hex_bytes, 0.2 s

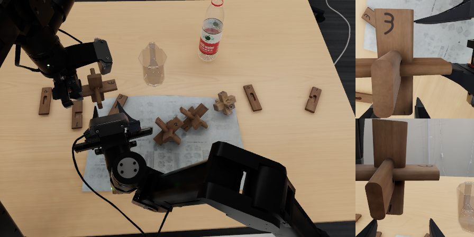R -145 560 315, -30 -7 95, 95 5 30, 45. L -201 503 329, 14 99 3, 31 -2 -95, 28. Camera 704, 3 88 47, 100 -3 0

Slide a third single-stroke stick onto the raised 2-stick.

83599772F7FE7FD7F77888187FF80380781780BFF4
